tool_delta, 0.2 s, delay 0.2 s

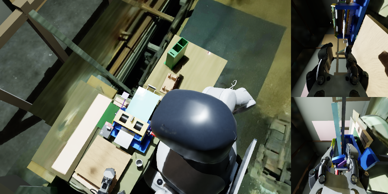R 78 1195 281, -89 0 45, 0 100 0, 39. L -190 1176 -54, 33 0 94, 0 100 0, 34. Camera 1337, 0 95 31, 100 0 0

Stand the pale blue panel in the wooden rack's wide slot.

R500499517501500500501 L500500500500500500501
